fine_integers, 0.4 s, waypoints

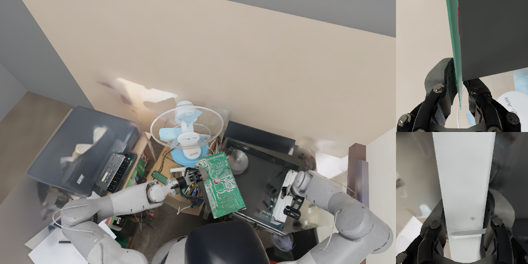R 374 -394 116, 1 1 -100, 36 93 1, 42. L 420 28 242, 48 -86 -15, 17 26 -95, 6. Camera 66 57 1293, 48 2 -88, 7 -100 2
37351,-39444,11648,5711,30835,159,4158,41991,2793,24228,-2386,20479,-16384,618

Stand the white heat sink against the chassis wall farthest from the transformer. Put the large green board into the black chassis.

37351,-39444,11648,5650,30860,11,6190,42637,835,24728,-2365,20346,-16526,0
